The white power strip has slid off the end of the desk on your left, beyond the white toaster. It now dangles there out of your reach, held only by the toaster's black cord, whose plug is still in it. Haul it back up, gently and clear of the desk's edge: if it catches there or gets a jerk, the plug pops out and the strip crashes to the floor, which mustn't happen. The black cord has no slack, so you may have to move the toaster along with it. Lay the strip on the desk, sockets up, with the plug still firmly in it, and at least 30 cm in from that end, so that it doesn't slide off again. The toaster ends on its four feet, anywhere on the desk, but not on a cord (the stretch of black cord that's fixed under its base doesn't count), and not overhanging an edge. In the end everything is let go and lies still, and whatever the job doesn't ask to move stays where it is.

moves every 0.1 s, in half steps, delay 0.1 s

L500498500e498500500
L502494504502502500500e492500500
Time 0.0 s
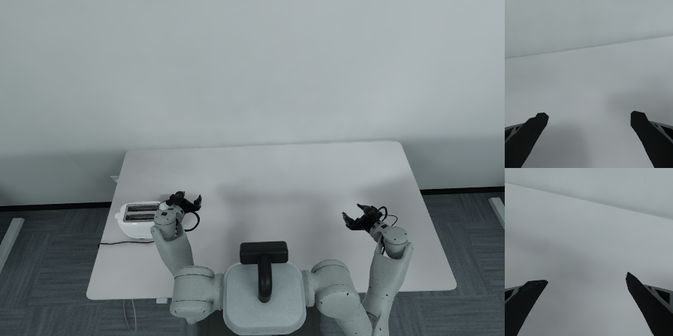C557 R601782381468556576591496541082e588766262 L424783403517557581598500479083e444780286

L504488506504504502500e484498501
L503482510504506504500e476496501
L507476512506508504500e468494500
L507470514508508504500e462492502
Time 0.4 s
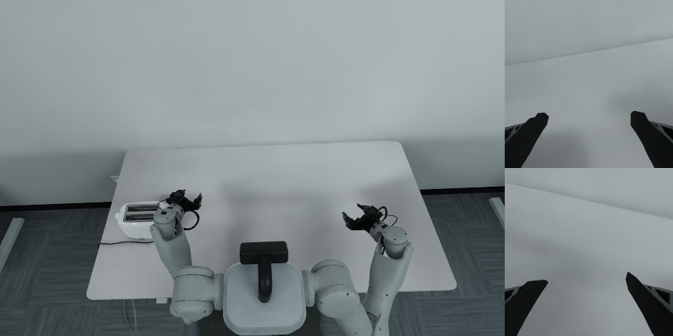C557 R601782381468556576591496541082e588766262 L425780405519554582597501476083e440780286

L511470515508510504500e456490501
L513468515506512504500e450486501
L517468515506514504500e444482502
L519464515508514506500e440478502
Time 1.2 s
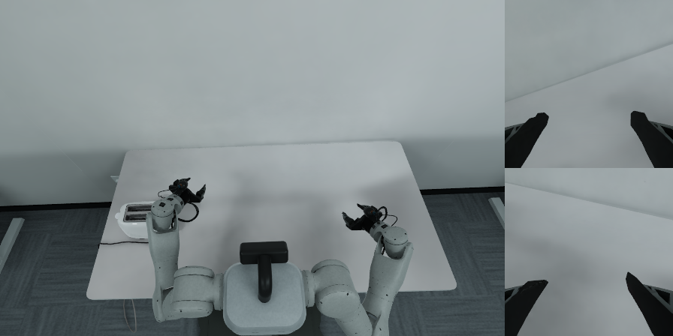C557 R601782381468556576591496541082e588766262 L433766410533547582591508459083e419772286

L526482500496514504500e430452504
L524490496494514504500e430444504
L518494493492512503500e432438504
L515502489488512505500e436434504
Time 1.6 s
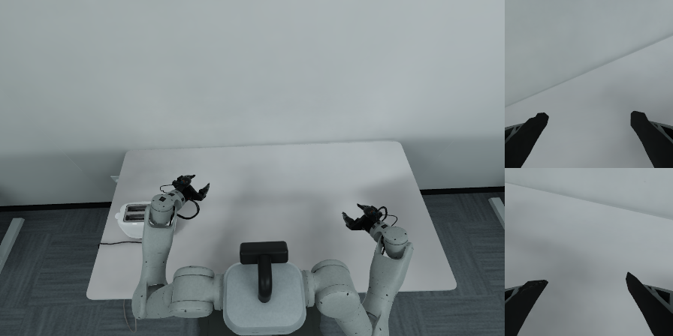C557 R601782381468556576591496541082e588766262 L439762410540549577587507450083e405762287

L511508487486510505500e438428504
L505512484484506503500e442422502
L497518482482502505500e448418501
L489524477480500505500e452416501
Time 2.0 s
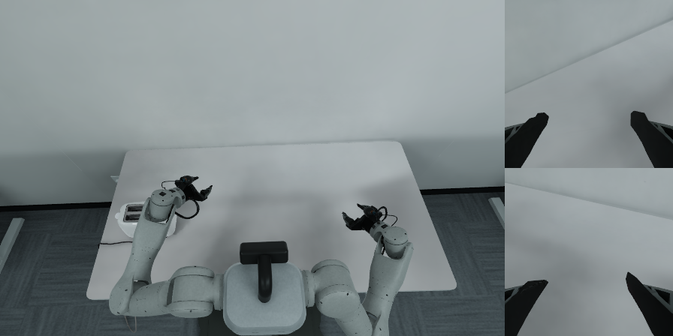C557 R601782381468556576591496541082e588766262 L442763407544557569583502445083e393747287

L484526475476498506500e458412501
L474530472474494506500e464410504
L466528472475490508500e470408502
L460530471475488508500e478408501
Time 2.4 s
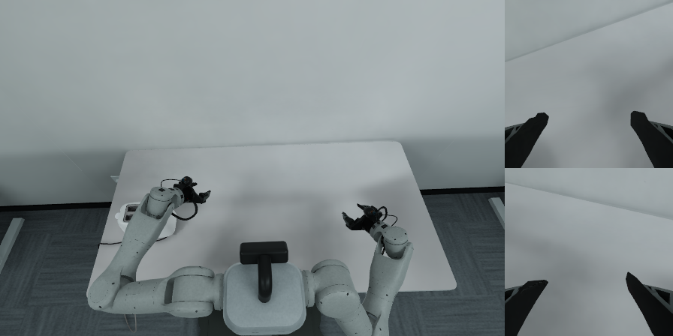C557 R601782381468556576591496541082e588766262 L439768402541569559585494448083e385730288

L456530467473486508500e484410503
L446526467473484510500e490410503
L442522464475482512500e494412502
L438522464475480512500e500412502
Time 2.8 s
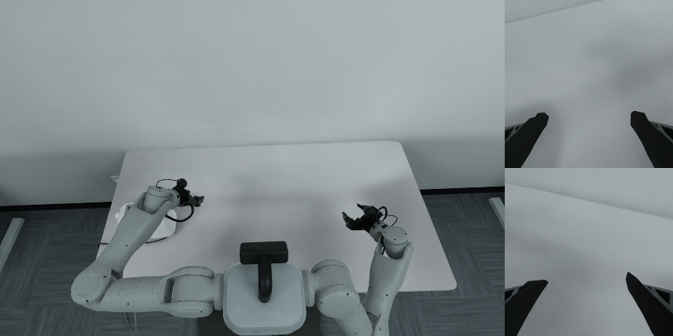C557 R601782381468556576591496541082e588766262 L430774395532581549590489459083e382713288

L436508468479480513500e504418500
L438512464479480513500e508424502
L436512462479478511500e512430501
L438502466481478511500e514434501
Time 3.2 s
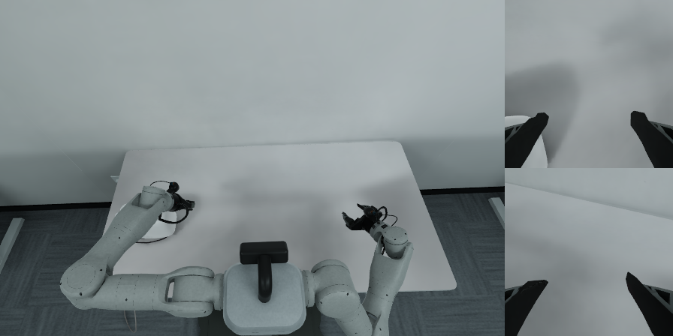C557 R601782381468556576591496541082e588766262 L419777387519590539596490474083e383697288

L440498468483478513500e516440501
L446498469485480511500e516446501
L452498469487484509500e516452499
L456494473489484509500e516458499
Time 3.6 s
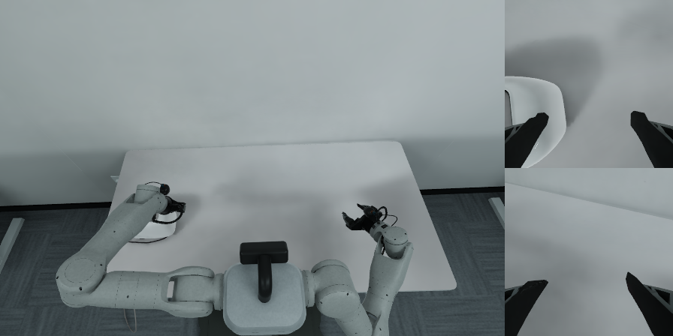C557 R601782381468556576591496541082e588766262 L408777380508595530599495490083e386685289

L463492480491486509500e514466501
L471492484494490508500e512474501
L479496487496492504500e508482500
L485498491498494502500e506488500
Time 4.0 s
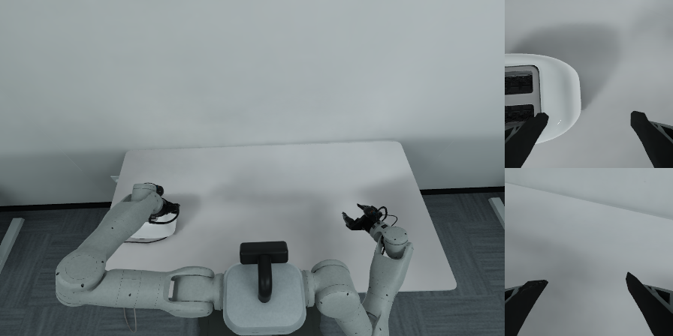C557 R601782381468556576591496541082e588766262 L402776376501597525600499499083e388679289

L492498498e502494500
L496498502
hold
hold
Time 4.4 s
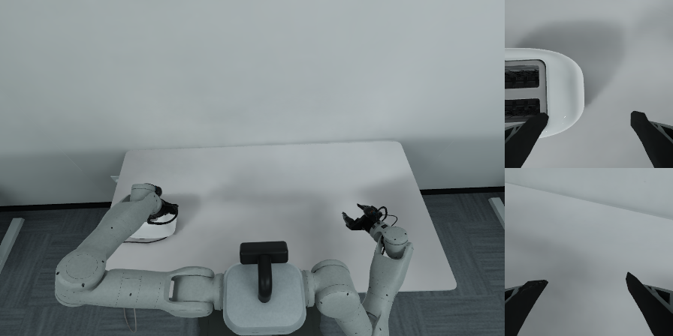C557 R601782381468556576591496541082e588766262 L401775376500597524600500500083e389678288

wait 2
L486508499496498500488
L472516496492498501488
L464528496490496499493e510486531
L462534496490494499500e514480539
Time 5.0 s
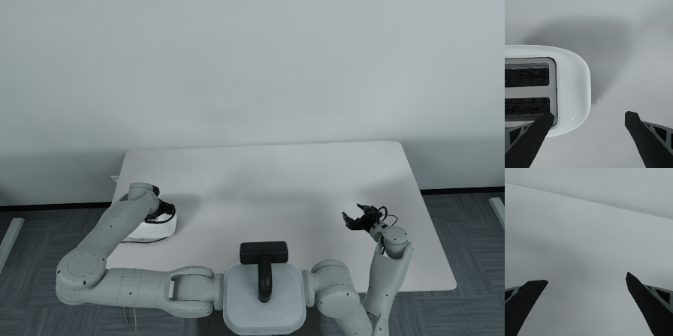C557 R601782381468556576591496541082e588766262 L397777376500598521600500502072e389679290

L464536496492496503500
L484536499
L498536502e508494533
L502536504e514488537
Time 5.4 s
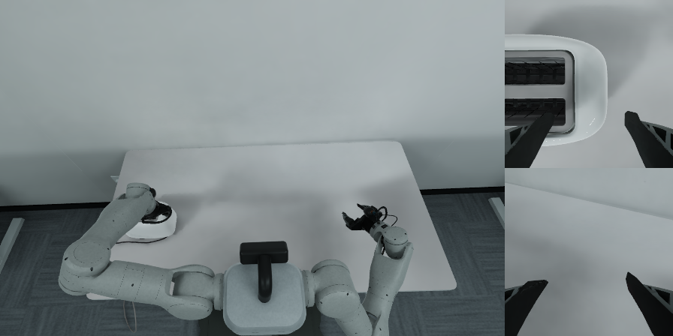C557 R601782381468556576591496541082e588766262 L392784376499598518600500504071e390678296

L496536500
L498536500
L500524500
L500520500e507498520
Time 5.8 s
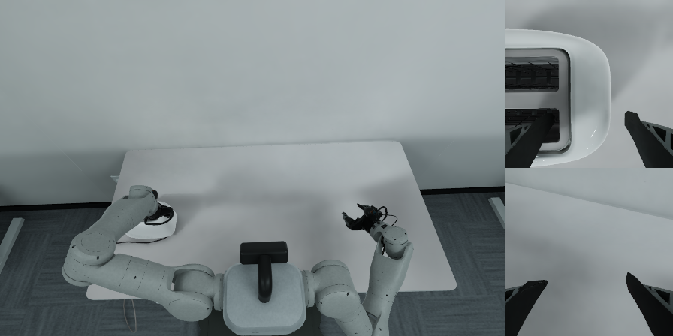C557 R601782381468556576591496541082e588766262 L392790377499598518600500504071e391678301

L500520504e508496525
L498520500
L500514500
L502512502
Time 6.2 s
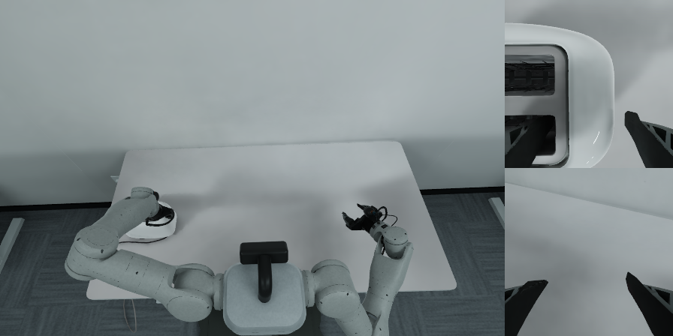C557 R601782381468556576591496541082e588766262 L392793377499598517600500504071e392678304

L502512502
L500514500
L500514502
L500512502
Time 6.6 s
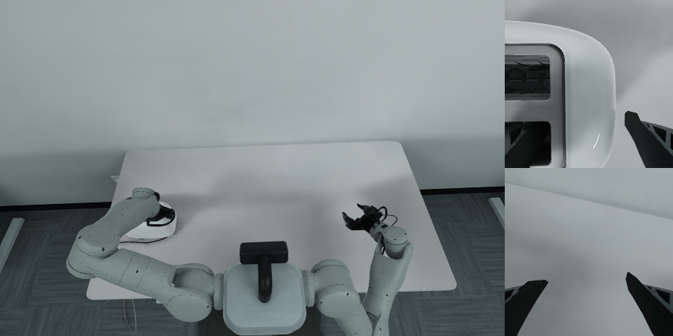C557 R601782381468556576591496541082e588766262 L392796378499598518600500504071e391679305

L500506500
Le504496506
Le504496506
hold
